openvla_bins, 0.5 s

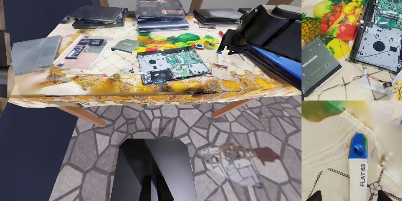R 371 -248 427, 17 1 99, 95 28 -16, 51. L -189 -321 241, 66 1 75, 49 75 -44, 99. Base. Camera 295, 0 -50 -87

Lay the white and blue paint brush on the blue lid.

131 144 152 126 128 129 133 128 128 128 128 128 128 252 128 128 128
